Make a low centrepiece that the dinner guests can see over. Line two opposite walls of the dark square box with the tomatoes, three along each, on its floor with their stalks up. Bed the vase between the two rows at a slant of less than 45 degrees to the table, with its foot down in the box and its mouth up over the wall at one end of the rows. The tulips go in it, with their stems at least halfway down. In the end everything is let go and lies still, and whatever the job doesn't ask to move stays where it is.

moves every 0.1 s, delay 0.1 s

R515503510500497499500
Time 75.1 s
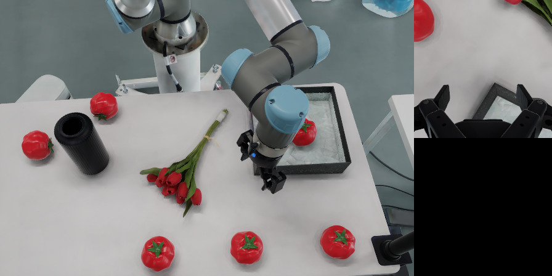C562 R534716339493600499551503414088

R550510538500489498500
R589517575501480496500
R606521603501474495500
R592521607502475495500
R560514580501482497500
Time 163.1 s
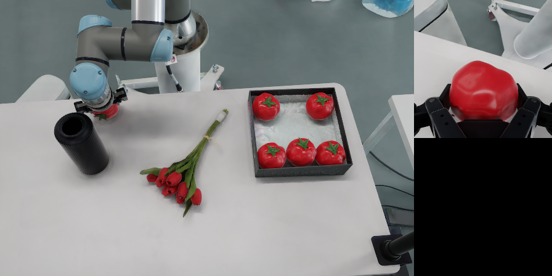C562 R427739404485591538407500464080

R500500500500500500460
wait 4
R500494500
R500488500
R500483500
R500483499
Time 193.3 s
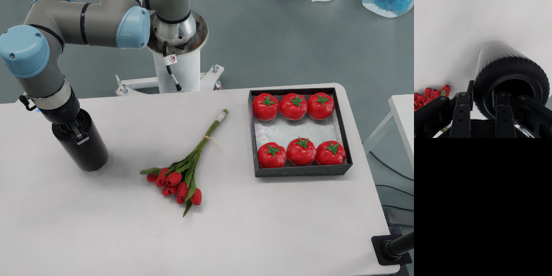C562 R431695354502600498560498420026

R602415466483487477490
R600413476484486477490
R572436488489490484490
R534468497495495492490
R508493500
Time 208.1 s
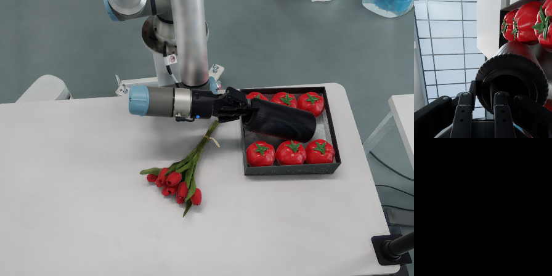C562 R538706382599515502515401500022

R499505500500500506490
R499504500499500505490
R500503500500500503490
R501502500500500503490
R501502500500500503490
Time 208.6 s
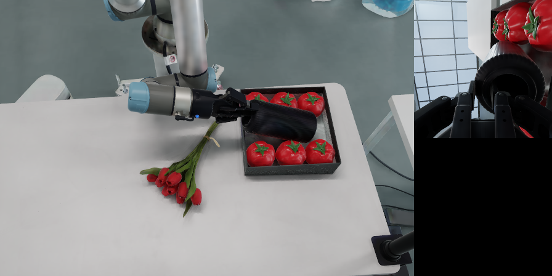C562 R537708382597522502522402500024

R502502500500500503490
R502502500
R504501501
R504501501
R504501501
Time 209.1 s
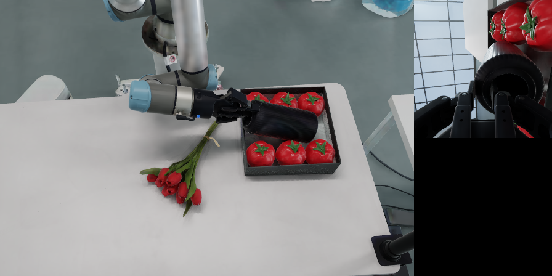C562 R537708382597525502525403500024

R504500500
R504500500
R504500500
R504500500
R504500500
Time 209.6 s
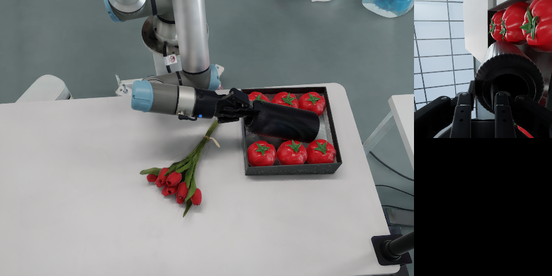C562 R539709382597525502525403500024

R504500500
R504500500
R503500500
R502500500
hold
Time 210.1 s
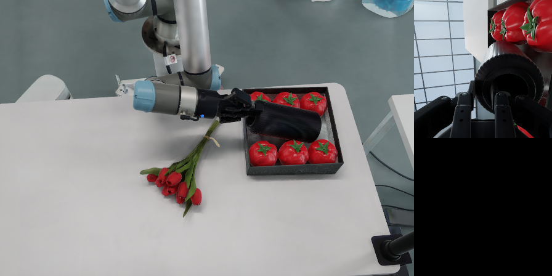C562 R540709382597525502525403500024

hold
R504500500
R507500500
R510500500
R510500500
R507500500
R506500500
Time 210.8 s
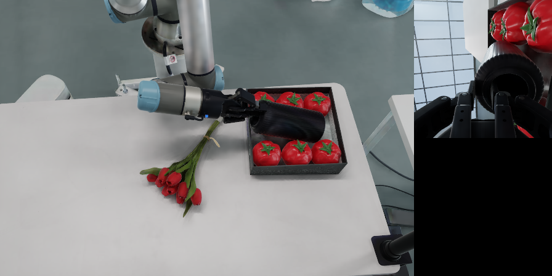C562 R543709382597525502525403500024

R506500500
R506500500
R504500500
R502499500
R501499500499499501514
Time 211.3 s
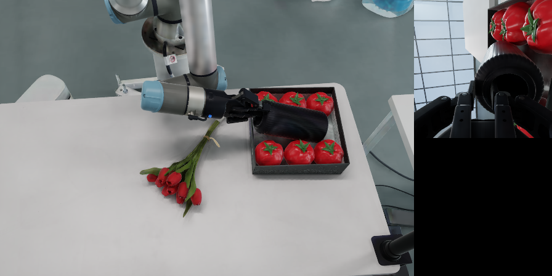C562 R545709382597525502525403500024

R500499500499499501513
R500499501499500500513
R500499501500500499513
hold
hold
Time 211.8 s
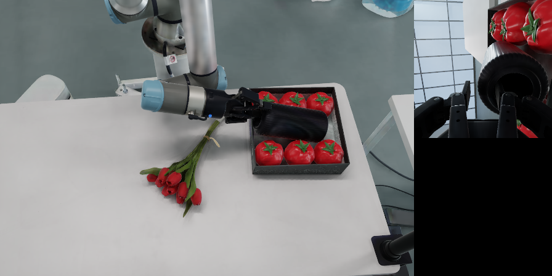C562 R545709382597525502525403500037

hold
hold
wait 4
R502501500500500502500
R504502500
R505503500500500504500
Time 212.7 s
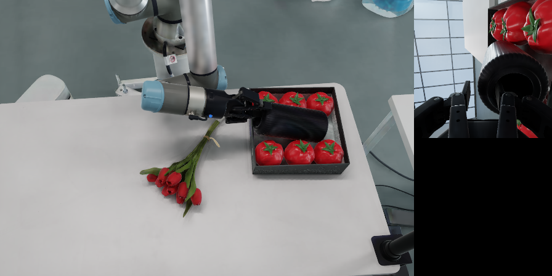C562 R545709382597526502526403500037

R504502501
R504502501
R504502501500500502500
R504503501
R503502501500500503500
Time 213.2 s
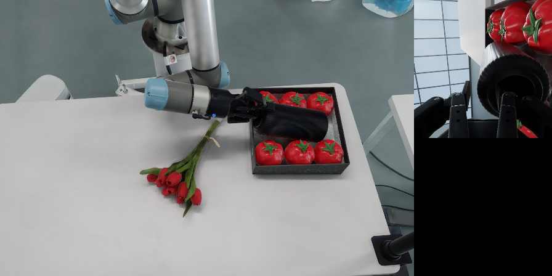C562 R547709382596529502529404501037

R503502501
R503502501
R503503500500500502500
R503503500
R503502500500500502500
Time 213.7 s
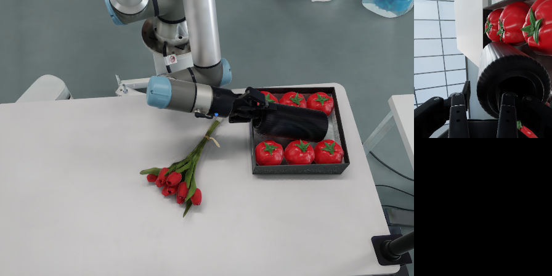C562 R548710382595532502532405501037

R503502501501500502500
R503502501
R503502501
R503502501
R504502501
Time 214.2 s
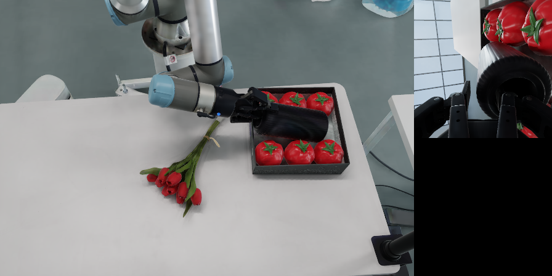C562 R549710382594534502534406500037

R503503501
R502502501
R501502500500500501463
R501502500500500501463
R500501501500500500464
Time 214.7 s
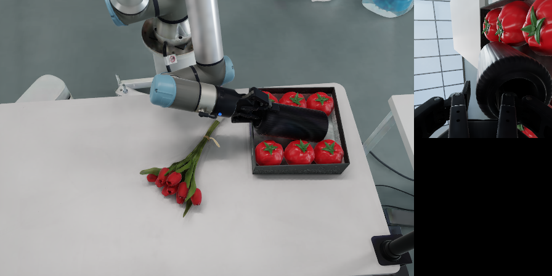C562 R549710382594534502534406500032

R500501501500499500474
R500501501500499500474
R500502500500500500474
hold
hold
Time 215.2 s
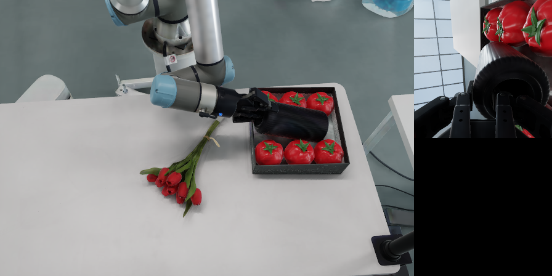C562 R550710382594534502534406501027

hold
hold
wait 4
R500496500
R499493500
R498489500
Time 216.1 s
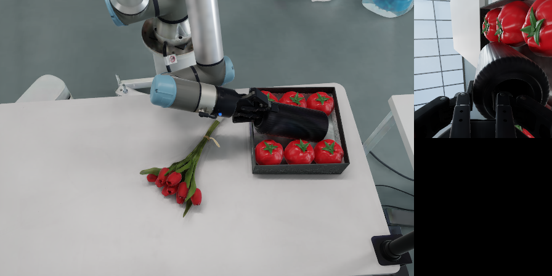C562 R549710382594534502534406500026

R496488500
R496491500
R496495500
R497497500
R497497501
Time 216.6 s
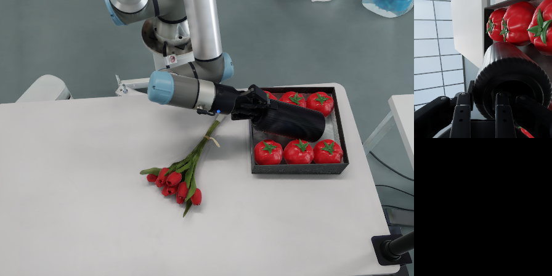C562 R548707382594534502534406500025

R497497501
R497498501
R497498500
R497498501
R497498501
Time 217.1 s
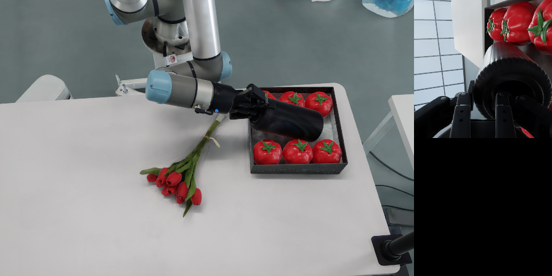C562 R547707383594534502534406500025

R498498501
R499498500
R499498500
R499498500
hold
hold
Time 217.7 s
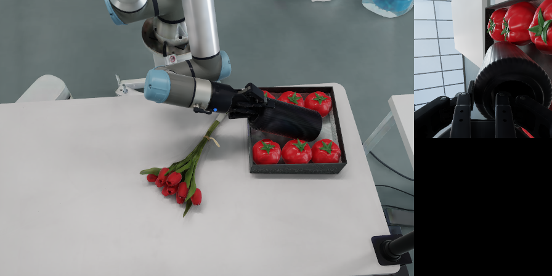C562 R546706383594534502534406500025

hold
R504496500500500504490
R508492500500500507490
R512489500500500510490
R512489501500501509490
R509491500500501507490
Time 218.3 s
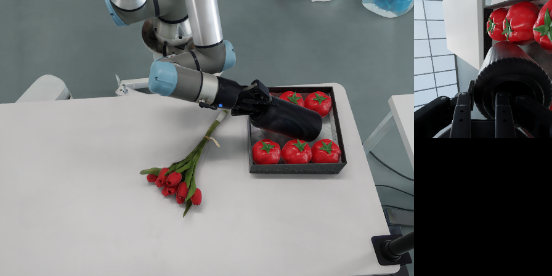C562 R549703383591542502542409500025

R508491501500501507490
R509491501500501508490
R508489502500501508490
R505490501500502507490
R500492500500501504490
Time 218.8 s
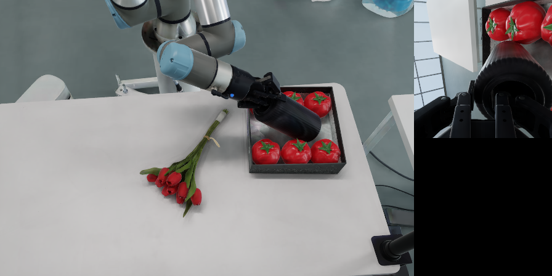C562 R552699384585553500553415499024

R499493500
R499497500
R500498500
hold
hold
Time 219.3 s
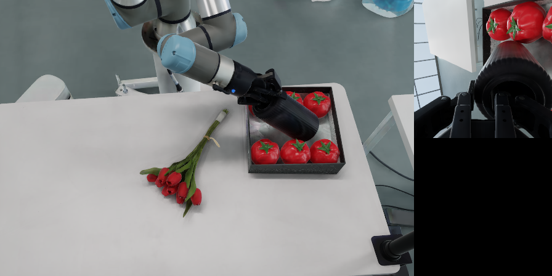C562 R552697384584555500555416499024

R497502500500501498490
R493504500500501495490
R489507500500501491490
R488509500500500489490
R490508500501500491490
R491508500501500492490
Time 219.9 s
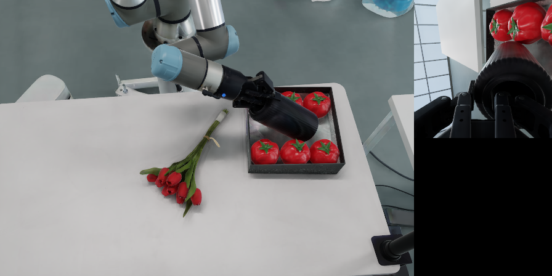C562 R549699384589545499545411499024

R492508500501500493490
R491509500500500492490
R494507500500500495490
R494507500500500496490
R494507500501500496490
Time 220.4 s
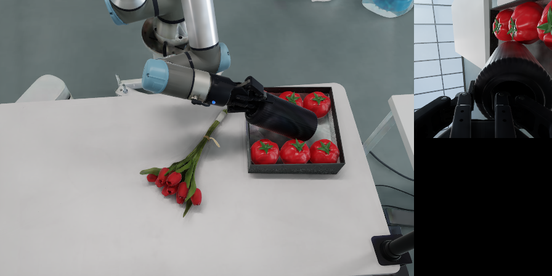C562 R545702384594535499535406499024

R493508500501500495490
R494508500501500496490
R496507500500500497490
R496506500
R496506500
